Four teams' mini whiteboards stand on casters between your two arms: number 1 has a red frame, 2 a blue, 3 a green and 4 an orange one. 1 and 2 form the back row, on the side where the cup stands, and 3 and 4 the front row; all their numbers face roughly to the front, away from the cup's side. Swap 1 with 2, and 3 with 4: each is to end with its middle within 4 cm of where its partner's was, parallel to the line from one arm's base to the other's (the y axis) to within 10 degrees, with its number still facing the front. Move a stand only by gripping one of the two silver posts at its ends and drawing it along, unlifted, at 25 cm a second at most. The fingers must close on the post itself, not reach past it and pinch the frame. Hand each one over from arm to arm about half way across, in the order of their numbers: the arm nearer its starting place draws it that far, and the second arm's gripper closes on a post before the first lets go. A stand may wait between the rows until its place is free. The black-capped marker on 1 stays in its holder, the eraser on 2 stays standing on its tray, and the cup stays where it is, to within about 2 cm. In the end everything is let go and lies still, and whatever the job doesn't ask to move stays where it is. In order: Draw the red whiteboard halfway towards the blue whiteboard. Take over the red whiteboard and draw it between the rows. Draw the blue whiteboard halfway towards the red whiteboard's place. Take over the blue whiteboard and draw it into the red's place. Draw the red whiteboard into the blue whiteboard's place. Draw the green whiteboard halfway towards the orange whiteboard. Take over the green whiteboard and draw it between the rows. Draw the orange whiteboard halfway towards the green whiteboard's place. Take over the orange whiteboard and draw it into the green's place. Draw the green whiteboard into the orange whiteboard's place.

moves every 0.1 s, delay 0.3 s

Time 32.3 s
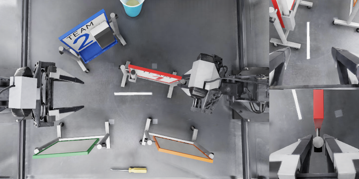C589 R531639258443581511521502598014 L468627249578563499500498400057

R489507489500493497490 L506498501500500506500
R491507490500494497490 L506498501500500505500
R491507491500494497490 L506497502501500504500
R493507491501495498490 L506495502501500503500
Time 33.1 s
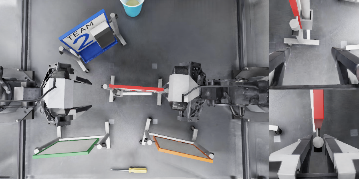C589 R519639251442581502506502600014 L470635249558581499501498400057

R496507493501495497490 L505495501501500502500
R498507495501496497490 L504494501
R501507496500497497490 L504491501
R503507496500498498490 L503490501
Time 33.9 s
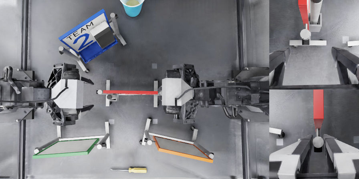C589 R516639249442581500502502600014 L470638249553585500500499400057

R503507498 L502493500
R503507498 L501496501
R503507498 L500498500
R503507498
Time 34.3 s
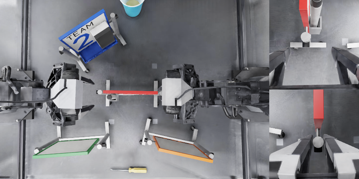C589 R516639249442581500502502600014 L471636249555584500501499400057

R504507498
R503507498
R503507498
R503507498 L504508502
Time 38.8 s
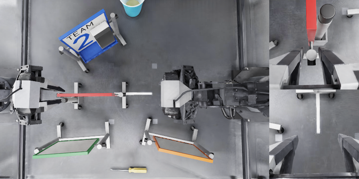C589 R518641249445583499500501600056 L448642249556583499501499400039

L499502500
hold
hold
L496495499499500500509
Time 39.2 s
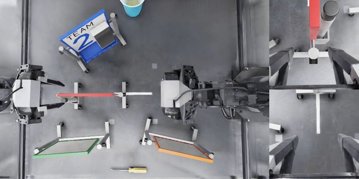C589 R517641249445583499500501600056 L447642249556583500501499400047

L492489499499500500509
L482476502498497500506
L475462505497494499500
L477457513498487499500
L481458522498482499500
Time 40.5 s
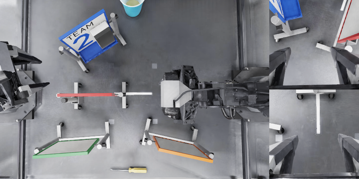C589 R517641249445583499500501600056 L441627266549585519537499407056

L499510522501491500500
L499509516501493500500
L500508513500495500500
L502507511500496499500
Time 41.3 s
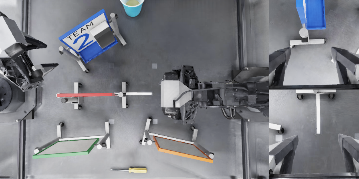C589 R517641249445583499500501600056 L443632278547584528553499415056

L502505507
L501503505
L499501504
L499501503
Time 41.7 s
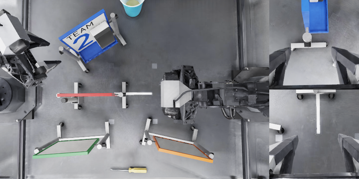C589 R517641249445583499500501600056 L444634280547583529554498416056

L499501503
L499501503
L499500503
hold
hold
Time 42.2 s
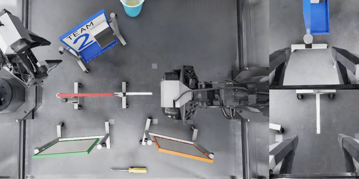C589 R517641249445583499500501600056 L444634280547583530555499416056

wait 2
L503508502
L507516505
L510521508500499500490
L511521509500499500490
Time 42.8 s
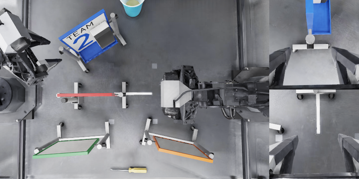C589 R517641249445583499500501600056 L444634281547583530555499416056

L509515506500500500480
L506509504499499500486
L504504502499500499478
L502502501500499499485
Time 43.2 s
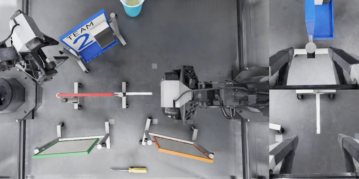C589 R517641249445583499500501600056 L447642284546583530555500417041

L501500501500500499472
L501499499500500499479
L501499499500500499487
L501499499500500499487
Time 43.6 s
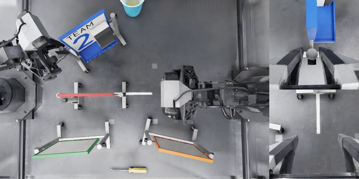C589 R517641249445583499500501600056 L448643285546583530555499417017

R501496505501500500500 L503499499500501499486
R502493509501500499500 L504500500500502500490
R505487521502500497500 L509499503500506500490
R507482532503502496500 L514499505499509500490
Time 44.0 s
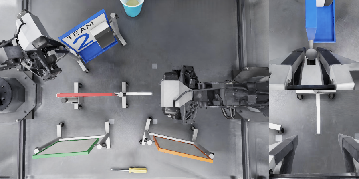C589 R518641249445583499500501600056 L448643285546583530555499417014

R506487527502502497500 L511499505499506500490
R506486527 L513499506499506500490
R506484530501501498500 L517499507500509500490
R505486527 L515499506499508500490
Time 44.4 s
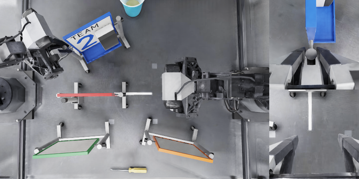C589 R519637255447585502500498600056 L451643285549583527549499413014

R505485530500502498500 L517500506499509500490
R505484532 L520499507499511500490
R504487528 L516499506499509500490
R504489531499502498500 L517500507499509500490
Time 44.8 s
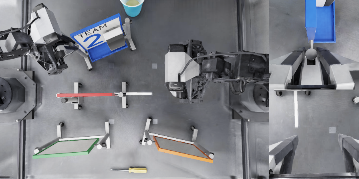C589 R520632264449586503500497600056 L456643287551583522540499408014

R503489533 L519500508499510500490
R503493528 L516500506499508500490
R502497533498501498500 L517499506499509500490
R501499532 L519499507499510500490
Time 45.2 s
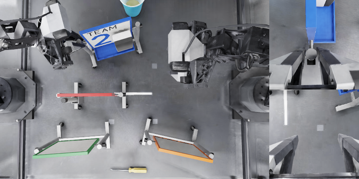C589 R522626273450587503499496600056 L463643290553583515528499404014

R501500529 L516500506499509500490
R501506526497501501500 L514500505499508500490
R500511520497499502500 L513500505499507500490
R500512518497500503500 L512499504499507500490
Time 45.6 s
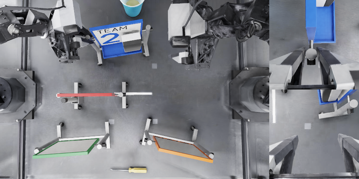C589 R522624284452588502499497600056 L469643292555583509516499401014

R501512516497501503500 L510500503499506500490
R501512512497501502500 L508500502499505500490
R503512506497501500500 L504500501
R504512503497501500500 L503500500
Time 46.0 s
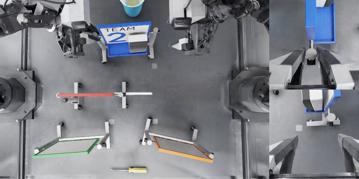C589 R521626291449586500497499600056 L474643294556583504508499400014

R505514501497501501500 L503499501499502501490
R505516502497502501500 L504499501499503501490
R506516503498502501500 L504499501499503500490
R505515502498502502500 L504500500
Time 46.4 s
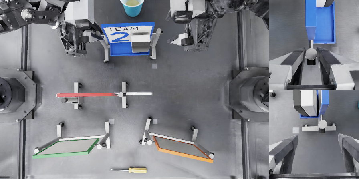C589 R521627293446584499498500600056 L476643295556583502504499400014

R505512501498502501500 L502500499
R504508500
R504506499
R504506499
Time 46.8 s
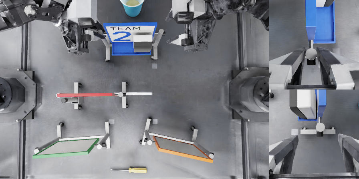C589 R522630294444583499499500600056 L477643295556583500502499400014

R504506499
R504506499
R503504500
R502503500
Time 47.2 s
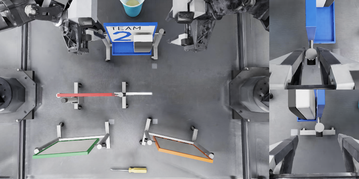C589 R522631294444583499499501600056 L477643295556583500502499400014

hold
hold
hold
hold
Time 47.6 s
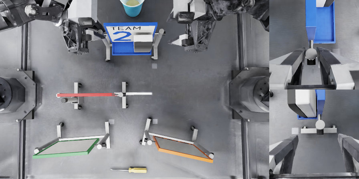C589 R523632294444583498500502600056 L477643295556583500502499400014

R496507501
R492515502
R488522502499499500490
R486523501499498500490
R487517499499499499480
R490512497499499499486
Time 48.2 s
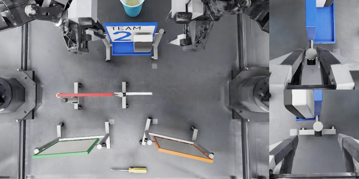C589 R521635295444583499500502600055 L477643295556583500502499400014

R493506496500499500478
R494502497500499500484
R495502497500499500472
R496501496500499500479
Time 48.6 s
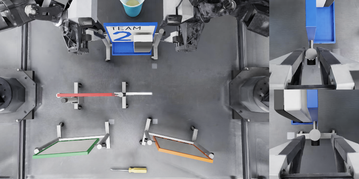C589 R518640296444583498500502600033 L477643295556583500502499400014

R497501498500499500488 L500500497
R497501498500499500488 L500500498
R498501498500499500488 L500500498
R498500498 L500499498
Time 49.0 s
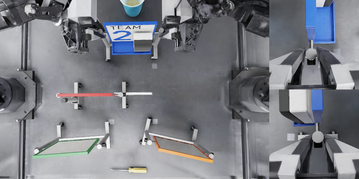C589 R518641296444583498500502600014 L477643296556583501502499400014

R498500498 L500500497
R498500498 L500500497
R498500498 L500500497500502501521
R498500498 L500500498499502501521
R501501498 L496493499500502500540
R503500498 L494480500501502499525
R509500498 L484470500503503500514
R514501498 L476462499505503500500
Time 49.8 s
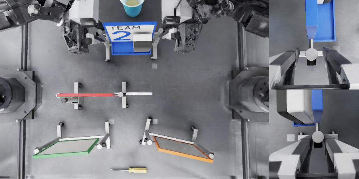C589 R517641296444583498500502600014 L477645295554584499501498400037

R517501499 L475462499506503500500
R520501501 L473468491505501500500
R523501503 L471475482503499501500
R525500503 L468480475502497501500
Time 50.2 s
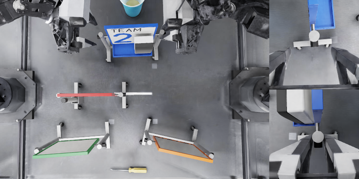C589 R519641294444583497497502600014 L470639294551586498496500400056

R525500504 L470487469501497501500
R524501503 L473491465500497501500
R524501503 L474495463499498501500
R518500502 L482497474
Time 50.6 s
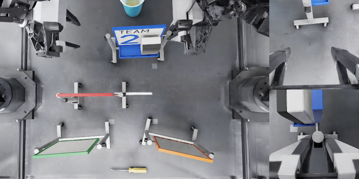C589 R525641294444583497497502600014 L460632290550587503499504400056

R518500502 L484498474499499500500
R519500502 L482499470499498500500
R523500502 L479499463498499500500
R517500502 L485500474
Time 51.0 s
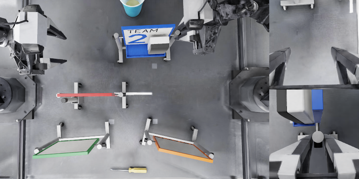C589 R530641294444583497497502600014 L452630280549587504502504400056

R517500501 L486499474
R519500501 L484498470498501500500
R521500501 L482498462498503500500
R516500501 L487499473
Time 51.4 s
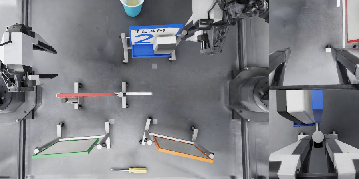C589 R535640294444583497497502600014 L447629270549587504504503400056

R516500501 L493504477499502499500
R517500501 L496508479
R518500501 L498509478499501498500
R516500501 L499508481
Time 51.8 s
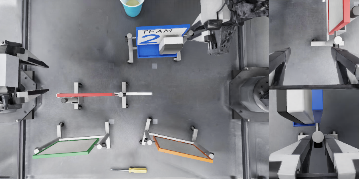C589 R540640294444583497497502600014 L442628260550586502502501400056

R512500501 L499506488500501498500
R509500501499503500490 L501506491
R508500502 L501507493500500499500
R508500501 L502508493499500498500
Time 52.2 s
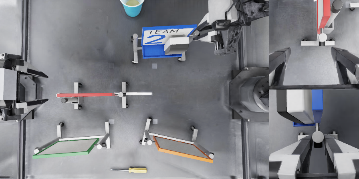C589 R544640294444583497497502600014 L441630252552585501501500400056

R508500502 L502508493
R508500502 L502507494
R508500502 L501507494500501499500
R507500501499502500536 L501505496
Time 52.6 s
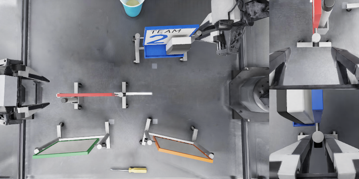C589 R546640294444583497498502600014 L441632250554584500502499400056

R505501501499502500536 L501503498
R504501501499502500528 L501502499
R504502501499502500509
R504502501 L500502499
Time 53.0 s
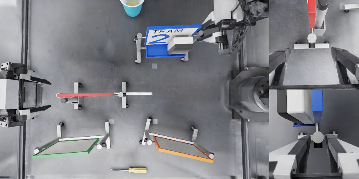C589 R547640294444583497498502600040 L441633249556583500501499400056

R504502501
R504502501
R502501501
hold
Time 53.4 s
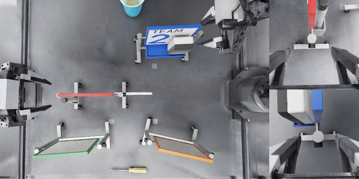C589 R547640294444583497498502600048 L441634249556583500501499400056

hold
hold
hold
hold
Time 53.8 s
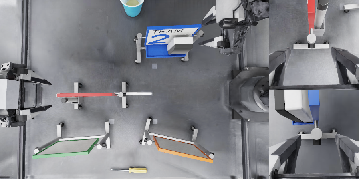C589 R548640294444583498500503600048 L441634249556583500501499400056

hold
R505495499500500500510 L504508500
R509489500500500500510 L509515500
R516478500500500500506 L513520500500499500490
R520469502 L514521500500499500490
R518467503 L512515500500500499480
R515469504 L509508500500500499486
R508480503 L505504500500500499478
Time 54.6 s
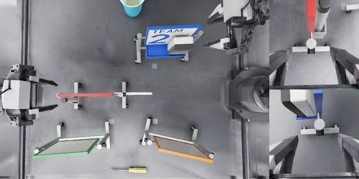C589 R553635293444583496499505600056 L445640249555584500502499400047

R503488504 L503501501500500500485
R499493504 L501500501500500499472
R498495504 L501499501500499499479
R498494504 L501498501500500499486
